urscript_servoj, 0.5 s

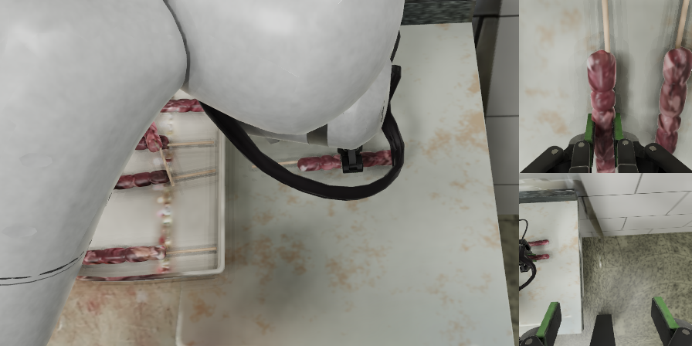R joints -3 -63 -8 -160 -3 126 -5, 350 -315 550, 48 1 -88, 0 -100 -1, 91. L joints -39 48 8 -119 -24 165 -103, 480 5 23, 0 0 -100, 100 8 0, 20. Camera -8 5 856, 48 14 -86, 6 -99 -12
servoj([-0.0445, -1.0968, -0.1391, -2.7894, -0.0567, 2.1939, -0.0797]) # right
rq_move(0) # right
servoj([-0.6884, 0.8373, 0.1446, -2.0736, -0.4134, 2.8786, -1.8044]) # left
rq_move(198) # left

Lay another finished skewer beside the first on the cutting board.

servoj([-0.6809, 0.8525, 0.1347, -2.0705, -0.4159, 2.8915, -1.7998]) # left
rq_move(254) # left
